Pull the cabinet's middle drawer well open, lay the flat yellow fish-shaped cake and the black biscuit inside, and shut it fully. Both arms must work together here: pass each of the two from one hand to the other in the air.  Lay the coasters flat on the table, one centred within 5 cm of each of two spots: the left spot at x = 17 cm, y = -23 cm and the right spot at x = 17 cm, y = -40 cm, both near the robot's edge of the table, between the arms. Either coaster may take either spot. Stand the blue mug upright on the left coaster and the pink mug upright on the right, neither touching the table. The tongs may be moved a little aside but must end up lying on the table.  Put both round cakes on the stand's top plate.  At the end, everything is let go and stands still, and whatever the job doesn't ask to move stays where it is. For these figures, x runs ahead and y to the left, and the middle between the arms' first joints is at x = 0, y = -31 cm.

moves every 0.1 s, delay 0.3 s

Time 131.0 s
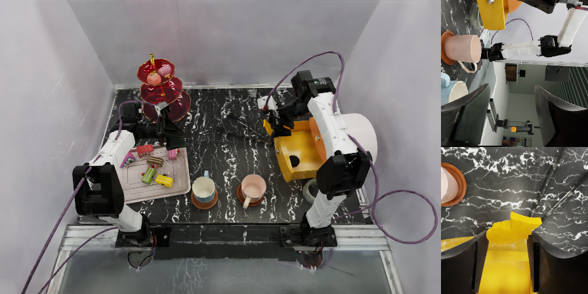C560 R538688374435576504491488599046 L463681362599507508507400502054

R552516491499504473490
R543524488497504479490
R535531486495504483490
R527532487495505488490
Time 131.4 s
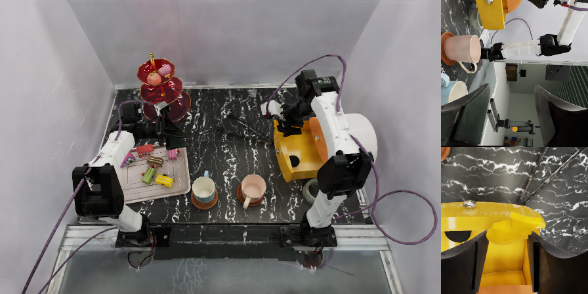C560 R549691377454588509487484598046 L463680361599507508507400501054

R521528489496505491490
R517520490497505494490
R515519488495505495490
R514517488494505495490
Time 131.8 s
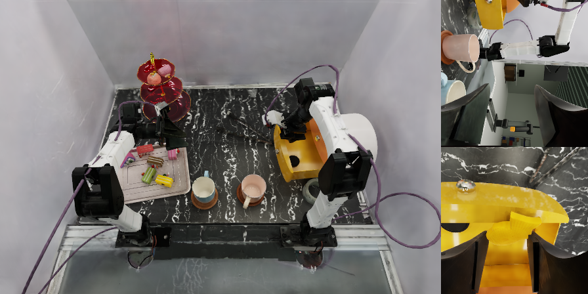C560 R556702376465593507485487598046 L463680361599507508506400503054

R514516486494505495490
R513514486493505495490
R510511485493505496490
R507508485493504497490
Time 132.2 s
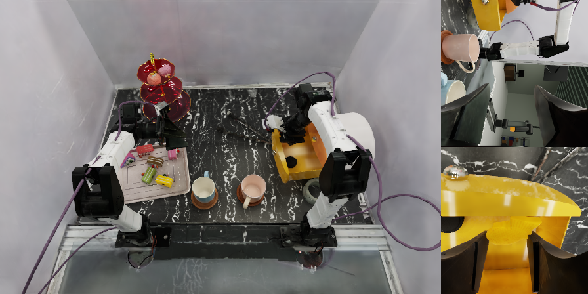C560 R558708377467594508485487598046 L463680361599507508506400503054

R507510485492504498490
R507511484492504498490
R507512483491504497490
R506511483491504497490
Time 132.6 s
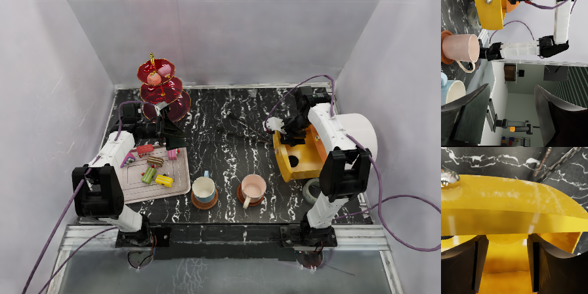C560 R559710377468594508486486598046 L463680361599507508507400503054

R506508482491504497490
R507507482491505497490
R507507482490505497490
R507506482490505497490
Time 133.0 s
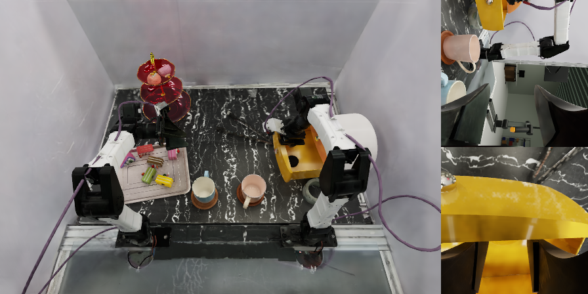C560 R559711378468594509485486598046 L463680362599507508507400503054

R507506482490505498490
R507506483491504498490
R506506484492504498490
R504505487493503498490
R503503492495502499490
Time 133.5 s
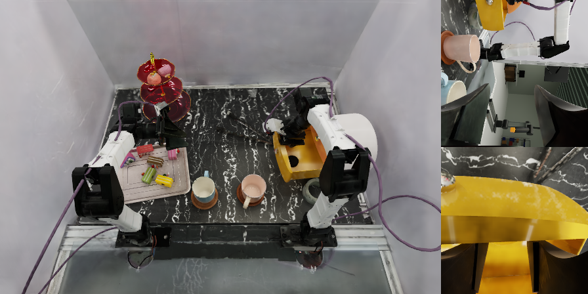C560 R559712377468595508486487598046 L463680362599507508507400503054

R502501497
hold
R501498503
R501497504
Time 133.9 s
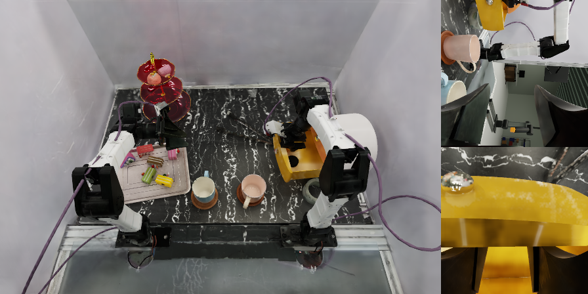C560 R560713373470595501488495599046 L463680362599507508507400503054

R501497504
R501497504
R501497504
R500498504
R500497504
R500498503
R499498503502500500516
R499498503502500500516
R499498503502500500516
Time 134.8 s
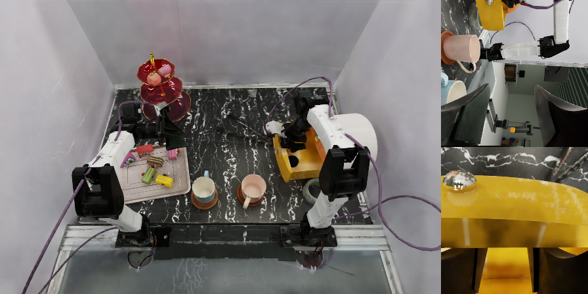C560 R560714373470595501489495599046 L463680362599507508507400503054

R499498502
R499488502503500500500
R499479501505500501500
R499456501510499503500
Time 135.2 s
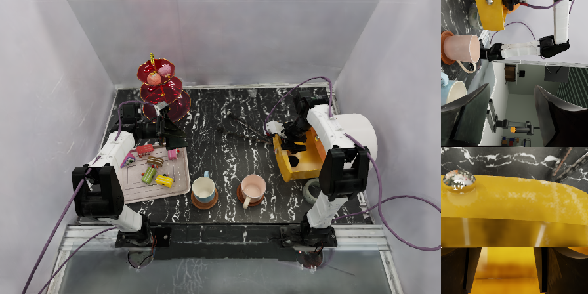C560 R560714373470595501489495599061 L463680362599507508507400503054

R499437498513499504500
R491431490515501500500
R482436483515502495500
R473462474511504488500
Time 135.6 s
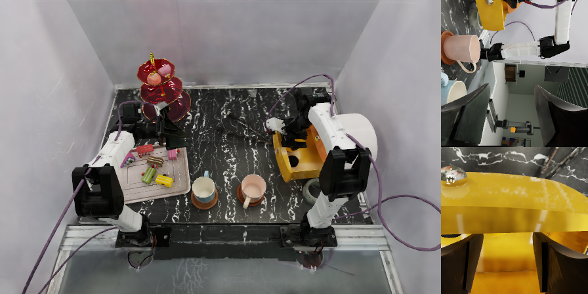C560 R560706376470595508489488599061 L463680362599507508507400503054

R469483473507507483500
R473497476506511479500
R478504479506514478500
R482509481508516476500
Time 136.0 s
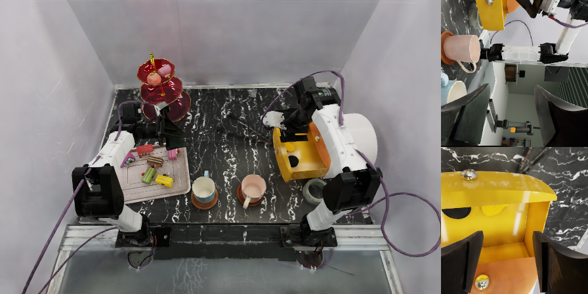C560 R552689371476594523485473595061 L463680362599507508507400503054

R485509484510517475500
R493519488511518473500
R499528493511519472500
R508536497510518473500
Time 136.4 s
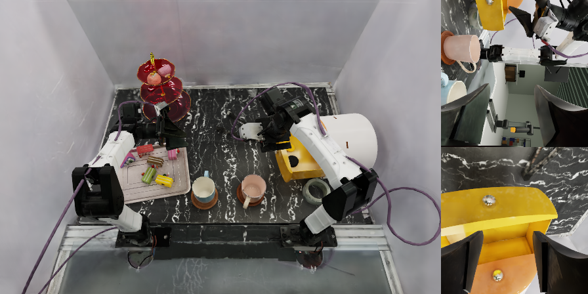C560 R540689364496595530484470594061 L463680362599507508507400503054

R511533501510515476500
R513527503511512480500
R510516504510509486500
R508514503508507488500
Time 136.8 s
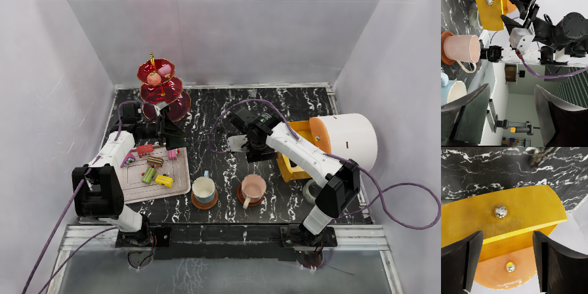C560 R538697362523591534487468594061 L463680362599507508507400503054

R507513502507505490500
R507515501506504489500
R507516499504504489500
R506515500504503489500
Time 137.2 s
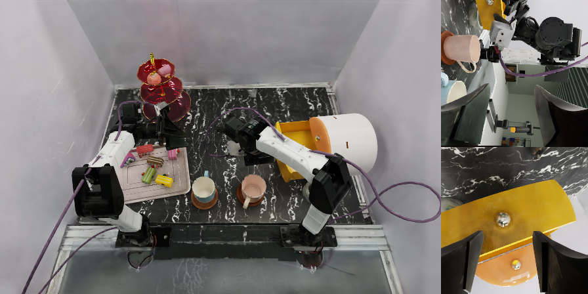C560 R539701363533586538490463593061 L463680362599507508507400503054

R507514499504503490500
R507514498504503489500
R507511498504502491500
R506508499503502492500
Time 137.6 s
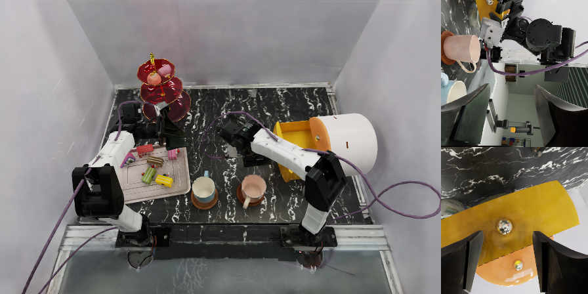C560 R539705363540583539491462592061 L463680362599507508507400503054

R507506498502501493500
R507504498502501494500
R506504498502500494500
R506504498501500494500
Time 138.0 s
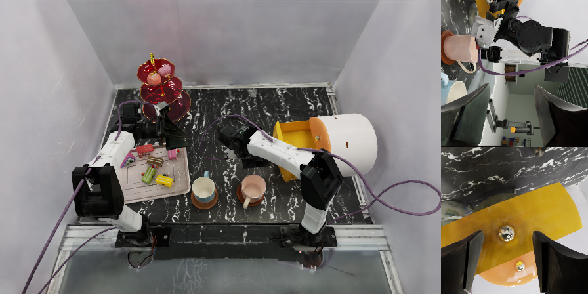C560 R539706363543581540491460591061 L463680362599507508507400503054

R505504498501500495500
R504502499501500497500
R503501499
hold
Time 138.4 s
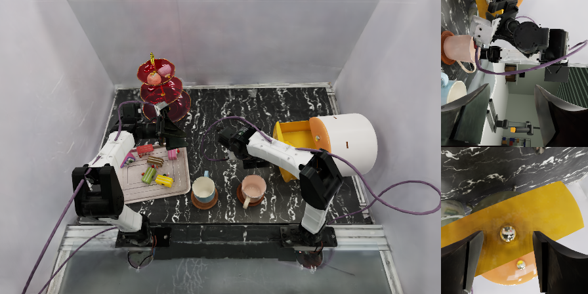C560 R540707363545579541490459591061 L463680362599507508507400503054

hold
hold
hold
R504499500
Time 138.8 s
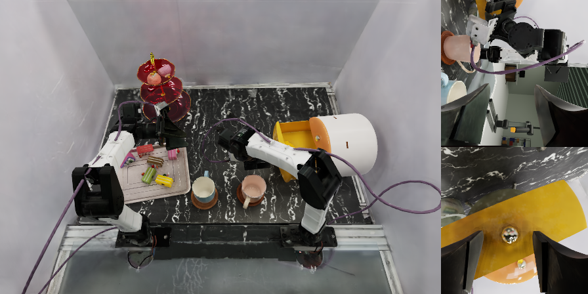C560 R541708363548578541489459591061 L463680362599507508507400503054

R508499501
R520499502
R528496504
R536493506
R537490508
R537491508
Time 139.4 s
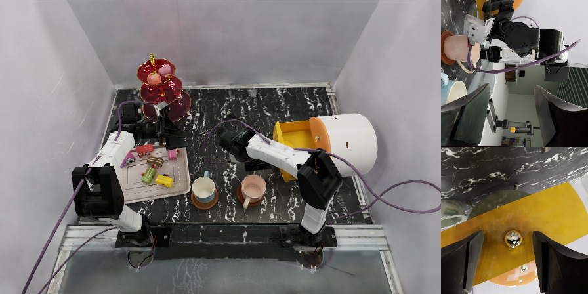C560 R545710362549578540490460591061 L463680362599507508507400503054

R536493508
R536494508500497500500
R535494508500497500500
R524494507500496500500
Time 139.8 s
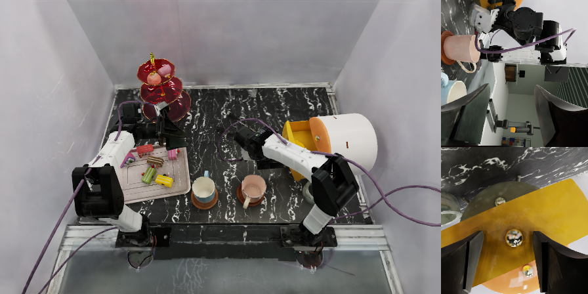C560 R556709363548578540492459591061 L463680362599507508507400503054

R521494507500496501500
R519494507500496501500
R521495506500497501500
R515496504500497502500
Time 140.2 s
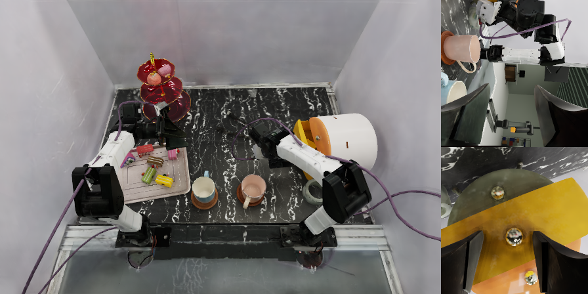C560 R566709364549578539491460591061 L463680362599507508507400503054

R511497504500497502500
R509497504500496503500
R510498504500497503500
R509498503500497503500
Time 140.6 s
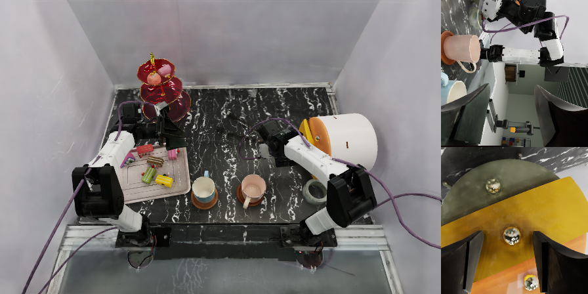C560 R571708365550577539490460591061 L463680362599507508507400503054

R507498503500497503500
R507498503500497503500
R508499503500497503500
R505498503500497504500
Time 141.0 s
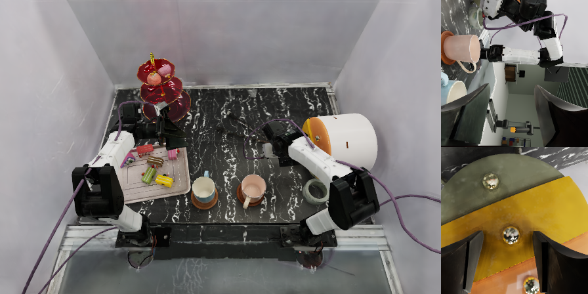C560 R574708366550577540490460591061 L463680362599507508507400503054

R502498503500497504500
R502498502500498503500
R502498502
R502498502
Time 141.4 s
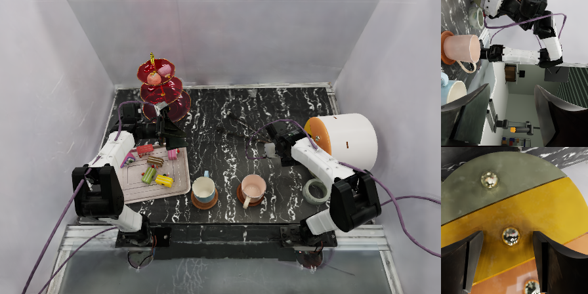C560 R576708366549577540490460591061 L463680362599507508507400503054

R502498502
R502497501
R502498501
R502498501
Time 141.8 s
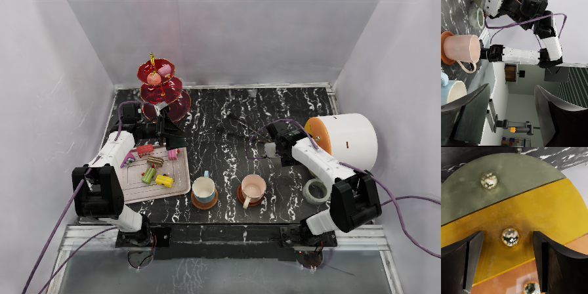C560 R576708366547578540490460591061 L463680362599507508507400503054

R502498501
R502498500
R501499500
hold
